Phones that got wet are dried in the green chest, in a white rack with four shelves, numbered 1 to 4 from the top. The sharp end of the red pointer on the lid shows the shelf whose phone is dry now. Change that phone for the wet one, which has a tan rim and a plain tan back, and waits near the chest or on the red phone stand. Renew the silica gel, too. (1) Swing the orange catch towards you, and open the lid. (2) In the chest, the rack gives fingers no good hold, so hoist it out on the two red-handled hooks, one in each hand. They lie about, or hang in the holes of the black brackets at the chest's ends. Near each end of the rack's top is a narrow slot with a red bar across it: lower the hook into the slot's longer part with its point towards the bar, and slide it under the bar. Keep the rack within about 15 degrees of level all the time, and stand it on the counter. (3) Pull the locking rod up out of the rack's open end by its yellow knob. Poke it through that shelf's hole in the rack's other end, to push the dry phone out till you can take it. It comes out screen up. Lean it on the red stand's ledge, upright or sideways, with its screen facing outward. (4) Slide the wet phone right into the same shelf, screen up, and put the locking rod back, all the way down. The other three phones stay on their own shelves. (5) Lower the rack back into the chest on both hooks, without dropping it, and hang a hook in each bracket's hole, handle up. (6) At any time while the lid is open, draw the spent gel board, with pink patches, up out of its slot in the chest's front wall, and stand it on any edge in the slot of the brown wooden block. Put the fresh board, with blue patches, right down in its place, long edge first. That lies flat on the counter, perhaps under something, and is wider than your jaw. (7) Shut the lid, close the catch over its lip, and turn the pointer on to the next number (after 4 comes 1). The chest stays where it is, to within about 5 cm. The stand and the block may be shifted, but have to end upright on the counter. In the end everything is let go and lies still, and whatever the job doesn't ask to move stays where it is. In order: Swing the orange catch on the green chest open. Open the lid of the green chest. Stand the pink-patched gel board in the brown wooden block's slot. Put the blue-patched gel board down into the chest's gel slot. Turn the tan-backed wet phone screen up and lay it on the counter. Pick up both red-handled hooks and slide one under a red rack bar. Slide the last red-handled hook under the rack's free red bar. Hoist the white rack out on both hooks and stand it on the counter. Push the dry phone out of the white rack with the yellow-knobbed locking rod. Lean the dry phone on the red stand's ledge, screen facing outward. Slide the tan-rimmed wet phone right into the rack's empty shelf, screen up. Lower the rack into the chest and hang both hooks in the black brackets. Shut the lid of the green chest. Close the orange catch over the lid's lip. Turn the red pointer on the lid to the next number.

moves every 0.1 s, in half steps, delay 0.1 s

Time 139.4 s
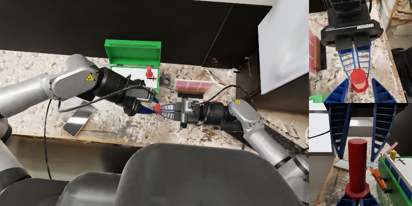C575 R502685292401507509509499600005e595644233 L503674291571568481475499403031e401613268

L510504499500504500500
L510506499
L510506501500504500500
L508506499
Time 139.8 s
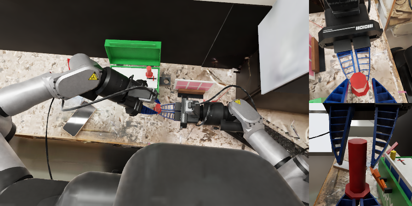C575 R502685292401507509509499600005e595644233 L505675291570568479473499404031e402614269

L508504499500504500500
L506504499
L504502499500500500470
L502500500500500498470
